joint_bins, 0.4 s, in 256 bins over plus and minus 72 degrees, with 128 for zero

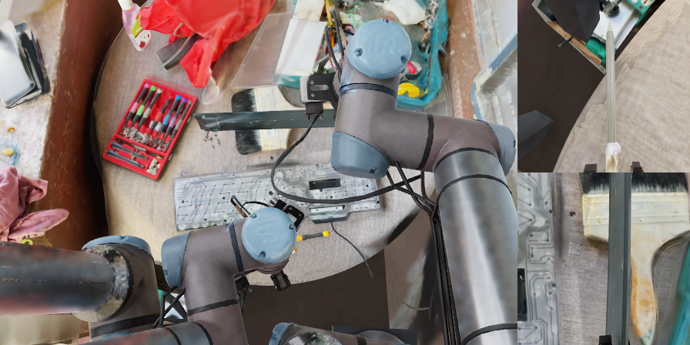R joints 82 -94 124 -129 -87 78, 467 -126 168, 17 2 -98, 98 9 17, 7. L joints 16 -104 153 -139 -90 -12, 200 0 31, 1 0 -100, 88 47 1, 26. Camera 81 -6 976, 31 4 -95, 4 -100 -2

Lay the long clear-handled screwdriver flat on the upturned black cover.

128 128 128 128 128 128 1 128 130 129 126 128 128 76
